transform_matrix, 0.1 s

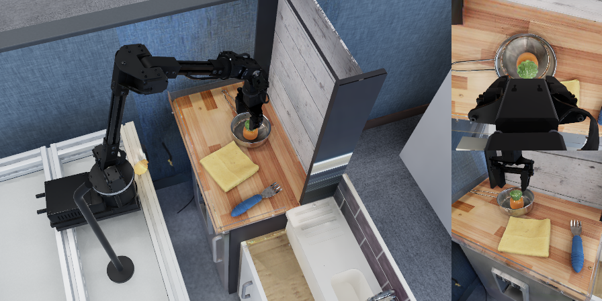R 337 84 82, -2 -2 -100, 23 -97 1, 48. Camera 98 -537 959, 15 52 -84, 96 -28 0
matrix: 0.974 0.226 -0.023 0.337 0.226 -0.974 -0.019 0.084 -0.027 0.014 -1.000 0.082; gripper: 0.048

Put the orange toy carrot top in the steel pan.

matrix: 0.974 0.226 0.008 0.326 0.226 -0.974 -0.018 0.081 0.004 0.019 -1.000 0.122; gripper: 0.049
